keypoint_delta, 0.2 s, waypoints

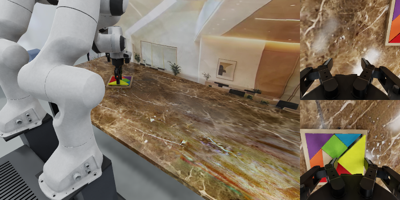R -202 543 1078, -1 100 -7, -3 -7 -100, 64. L -302 490 1333, -1 100 -1, -4 -1 -100, 70. Camera 578, 0 54 84, 100 0 0

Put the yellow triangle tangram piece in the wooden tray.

R501503503499497460502503539 L500500500500500505500500496
